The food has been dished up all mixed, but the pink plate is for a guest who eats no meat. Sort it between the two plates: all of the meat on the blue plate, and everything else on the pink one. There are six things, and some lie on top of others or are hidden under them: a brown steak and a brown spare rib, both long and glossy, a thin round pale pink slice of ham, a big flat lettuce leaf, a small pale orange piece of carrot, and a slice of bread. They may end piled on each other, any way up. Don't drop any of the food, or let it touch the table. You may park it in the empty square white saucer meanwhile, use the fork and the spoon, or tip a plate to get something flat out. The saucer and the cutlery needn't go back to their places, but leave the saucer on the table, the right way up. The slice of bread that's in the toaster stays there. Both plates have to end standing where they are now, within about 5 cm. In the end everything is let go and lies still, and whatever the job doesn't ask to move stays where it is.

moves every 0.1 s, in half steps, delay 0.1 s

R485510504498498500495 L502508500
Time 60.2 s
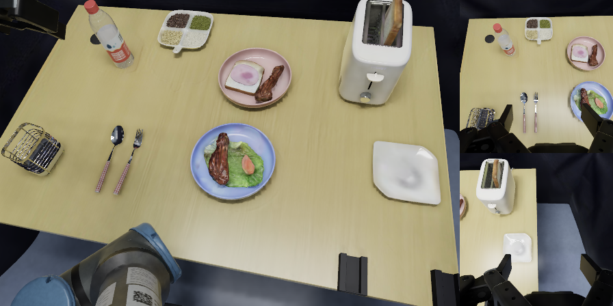C562 R607582306510588547598501478088 L418581346510587548598500479088

R471520507496496500495 L504518498498500500500
R430548516490492499500 L510542499492498501493
R403566523488488501500 L516560498490498503493
R372586532484484500492 L524588499486498502493
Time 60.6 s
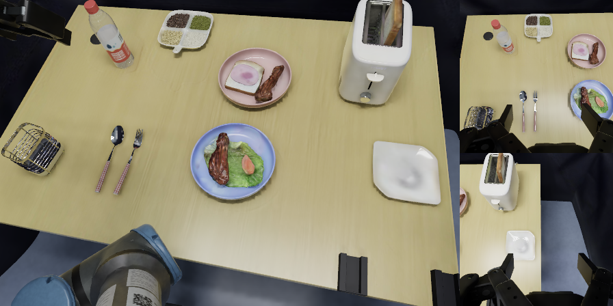C562 R600587308509589545598500482082 L419586346510589546598500479085

R365592533482482500492 L527602497484498502500
R357596536480482498492 L528612497479498504500
R359596536480482498500 L528612497479498504500
R357598536482484498492 L530614497481498504492
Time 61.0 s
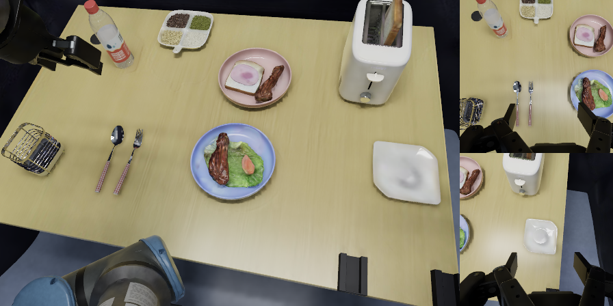C562 R576603314505594535600498493074 L423603345507593536598500481081

R357598534482482500492 L530614497482496502492
R357598534482482500492 L530614497481496504492
R359596534480482500500 L528614497479496504500
R359596534480484500492 L528614497481498504500
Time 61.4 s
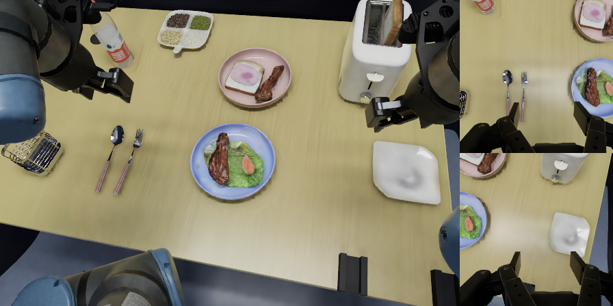C562 R550621320502597524600497504066 L429624345505597525598500483072

R357594534480484500492 L528614497481498504500
R357596534482482500492 L530612497481498504494
R357596534482482498500 L530612497479498504494
R359596534482482498494 L528608497482498502494
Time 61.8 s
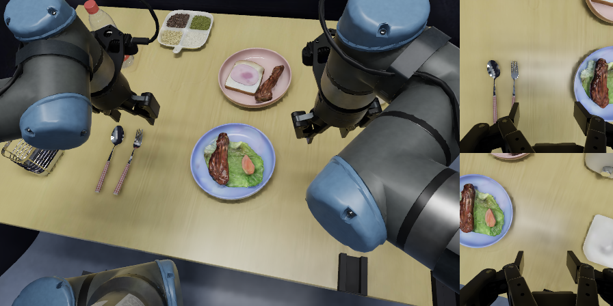C562 R525638327500599512599498515058 L434644344502599513599500484070

R359594534482482500494 L527602497482498502500
R376596530484486500494 L523584497486496502500
R392598526488488501500 L519570496488498503500
R426594518494494499500 L512546497494498501500
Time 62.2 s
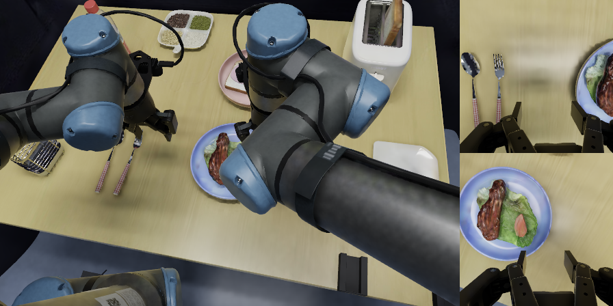C562 R501655332500600502597500525052 L438661344500600503599500486066

R442588514 L508532499494500501500
R465564506 L504514500
R475548503 L502506500
R490520501
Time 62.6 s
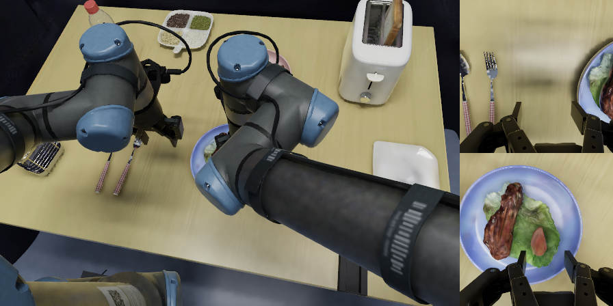C562 R491669335500600500596500527052 L440667344500600499599500486066

R496510502
hold
hold
R500516498500500500492
R498532496500500500492
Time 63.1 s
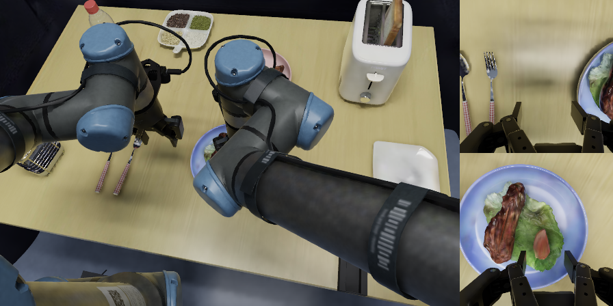C562 R490671335500600500596500527052 L440667344500600499599500486066

R499546494500500500492
R499548494
R500540496
R500532498
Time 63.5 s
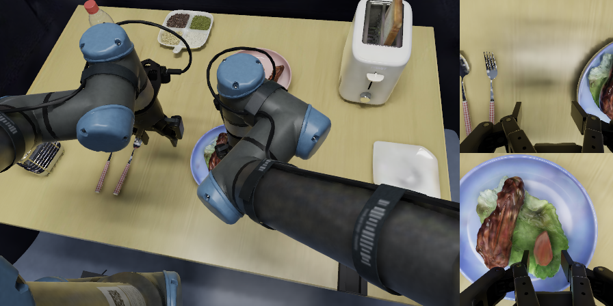C562 R490678334500600500596500527044 L440667344500600499599500486066

R498522500
R500520500
R500514500
R500512498
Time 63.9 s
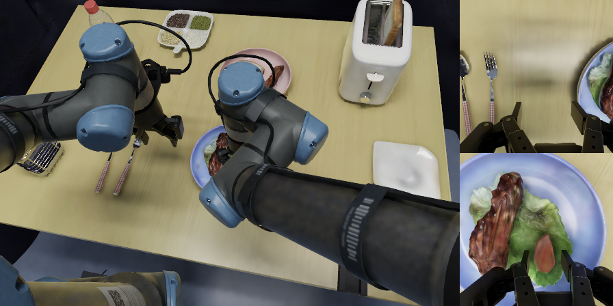C562 R490682334500600500596500527044 L440667344500600499599500486066

R500506500
R500504500
R500502502500498500467
R500502502500498500467
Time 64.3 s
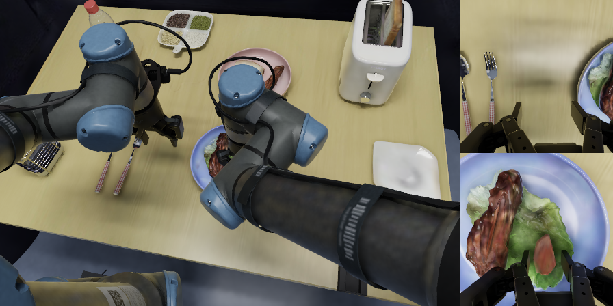C562 R490683334500600500596500527044 L440667344500600499599500486066

R500500502500500500468
R500500502500500500482
R500486502500500500482
R500474500500500500482
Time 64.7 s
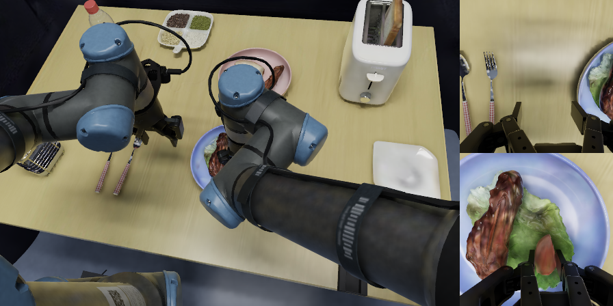C562 R490683334500600500596500527029 L440667344500600499599500486066

R500446500
R500428500
R498426502
R498438500
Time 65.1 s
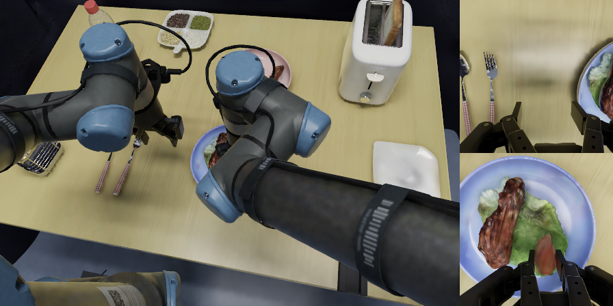C562 R490674334500600500596500527029 L440667344500600499599500486066

R498466500
R500484500
hold
hold
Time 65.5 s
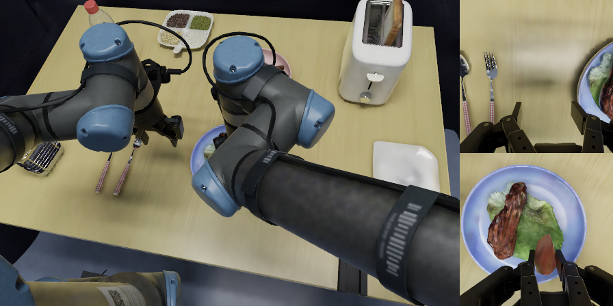C562 R490669334500600500596500527029 L440667344500600499599500486066

R502498516500496498490
R506498533500492498490
R515498578502484496490
R524500609502478496490
R528500642505472494490
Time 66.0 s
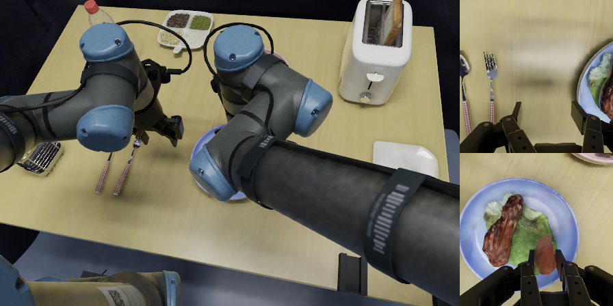C562 R492668343501600501594499533029 L440667344500600499599500486066

R530502646503470492490
R531502652505468493490
R533502655503468490490
R533504653505468493490 L519504496
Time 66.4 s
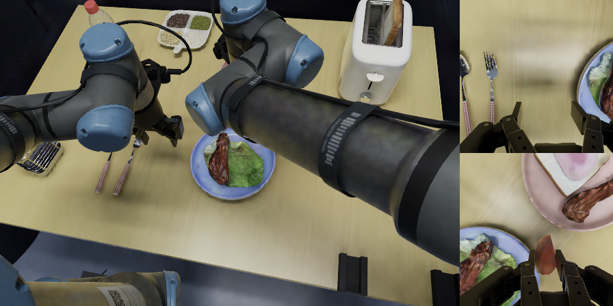C562 R497668369505600504586494550029 L440667344500600499599500486066

R529504652503470492490 L535506494
R528512644503474494490 L572510490502502500500
R527514638503476494490 L592512488502504500500
R526522624503480494490 L608514484
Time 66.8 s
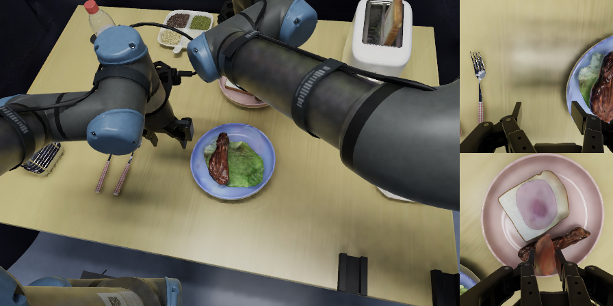C562 R502669396508599508576489565029 L448668342500600500599500485066

R525524618502482496490 L606514484500504500500
R517540580500490496490 L596512485
R511554548500494498490 L588512488500504500500
R505552513 L561508493
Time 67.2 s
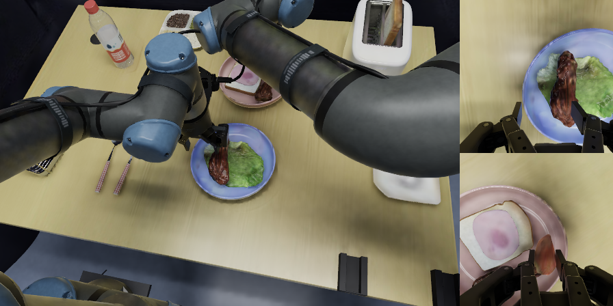C562 R506674415509599510569486571029 L466670340499600500599501483066

R501542508 L543506495
R502526500 L516502498
R500522500 L508500501
R502510498 L500500502
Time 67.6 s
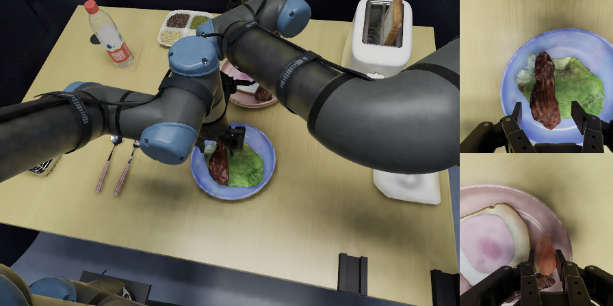C562 R506681416510599510568486572029 L473671338499600500598501482066

R500506500
hold
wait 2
R500504500 L496514496500498500500
R502506502 L495530493500494500500
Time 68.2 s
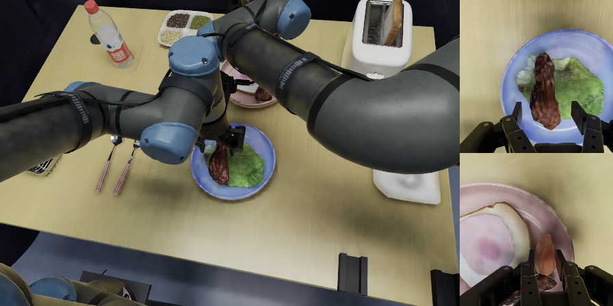C562 R506682416510599510568486572029 L473671339499600500598501482066

R502506502500500500514 L493544491500492500500
R502502500500500500507 L495546491500490500500
R500484498500500500507 L497538494
R498470496 L498532498
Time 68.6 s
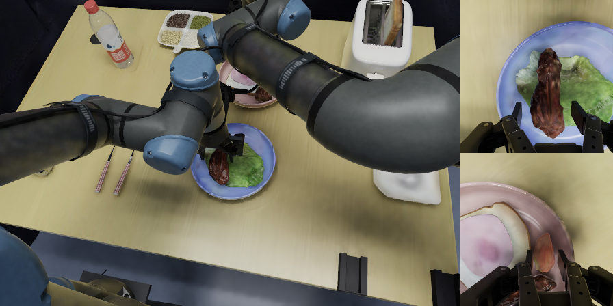C562 R506682417510599510568486572036 L472678337499600500599501487066

R499448494 L498522500
R499438494 L498520500
R509438471503500510507 L500512500
R518444448504498519507 L500510500
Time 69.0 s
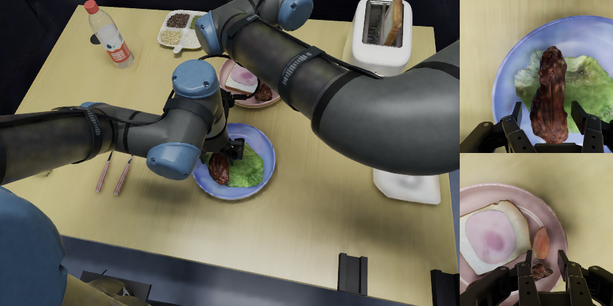C562 R506674415509599510568486572035 L472683337499600500599501488066

R529450423505498527516
R532452417505498527510
R532462409507498527518 L500500502500500500463
R529466407509498527510 L500500504500500500463
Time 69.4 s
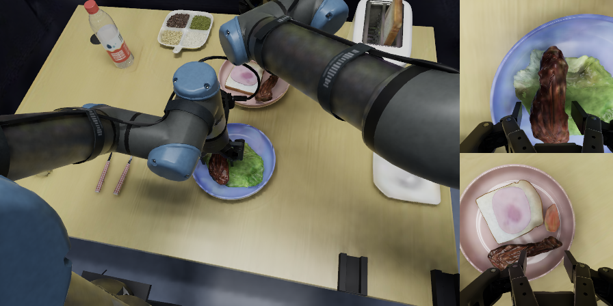C562 R511666402494599513569495572052 L472683337499600500599501488066

R525476404513498526518 L500500502500500500463
R521478404515500526510 L500500502500500500478
R517488401518500522518 L500488500500500500480
R515492399518500522509 L500476500500500500480
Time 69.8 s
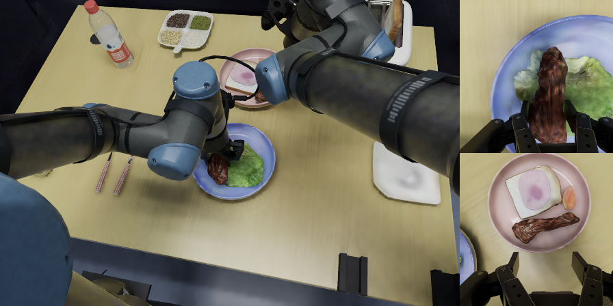C562 R516662385479596520569500573070 L472683337499600500599501488049

R512496409518500518517 L502452502500500500480
R509494419516500518509 L502436502
R504496444511500511508 L502434502
R503496460507500509500 L500442500
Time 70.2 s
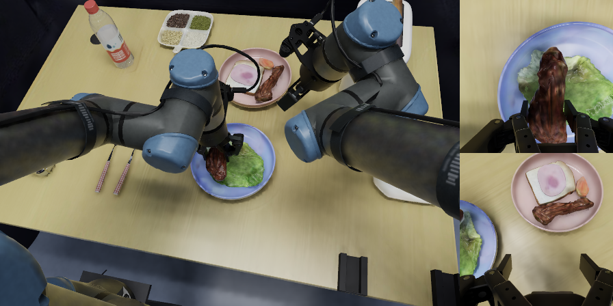C562 R518662369468590530569500573087 L472675337499600499599501488049

R500498484 L500468502
R501498492 L500484502
hold
hold
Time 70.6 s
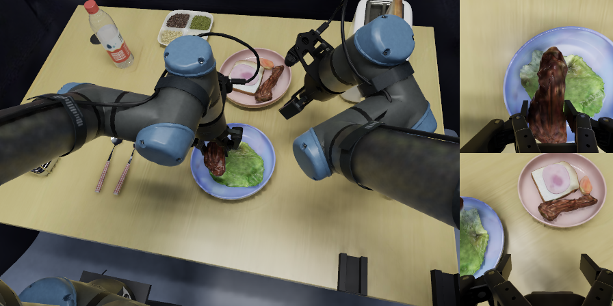C562 R518662366466588532569500573088 L472670337499600500599501488049

R493500491495498493500 L483498508
R488504483492496485500 L466496514
R474510461480490467500 L420494529
R466516444473484455500 L389494536
R456516431464480444500 L360494547
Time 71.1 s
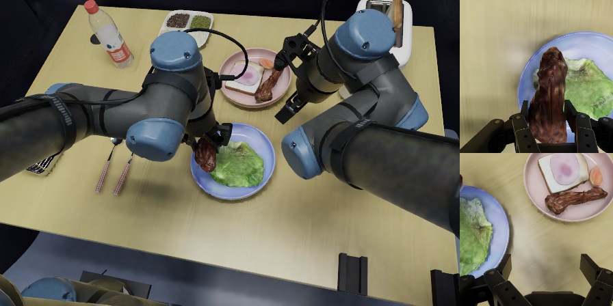C562 R516663361476594523566498575088 L464669341499600500599501488049

R454518426463480439500 L358492548
R452520424461480437500 L353492552
R454522422461480437500 L355492550
R454522424461480439500 L368492547
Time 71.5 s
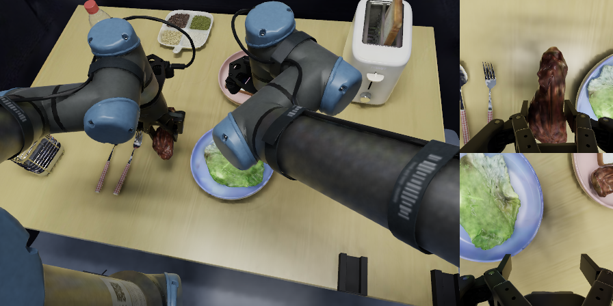C562 R508666348512599499554494584088 L438668350499600500599501488049

R454522424461480439500 L383494541
R461530435466482446500 L418496529
R468536442471484452500 L443498520
R480548460480490467500 L477500509
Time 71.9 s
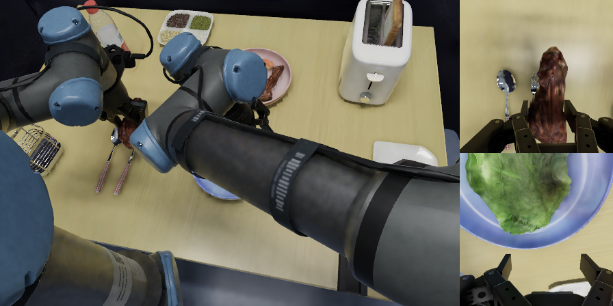C562 R500671335548586481542497591088 L418667357499600500599501488049

R487554470485494476500 L489500505
R498546484491496487500
R497534490495498491500
R500514496
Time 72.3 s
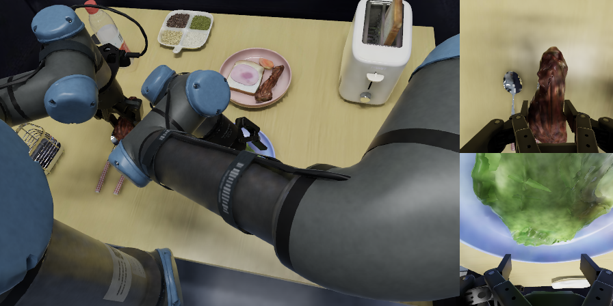C562 R498679330560576476538500593088 L416667357499600500599501488049

R500508498
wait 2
R502510498
R502520496500502500500
R502524496
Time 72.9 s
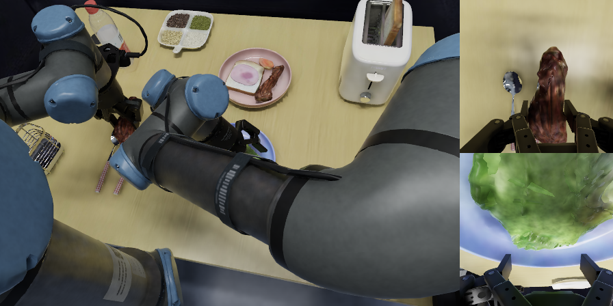C562 R498681329561576476538500593088 L416667357499600500599501488049

R502524498
R502516500
R502512500
R502506498
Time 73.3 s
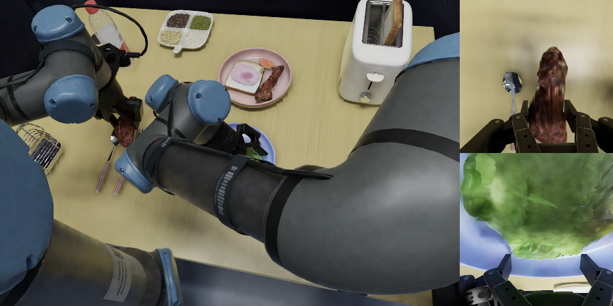C562 R498684329560576475538500592088 L416667357499600500599501488049

R502504498
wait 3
R500504500
R500504500
hold
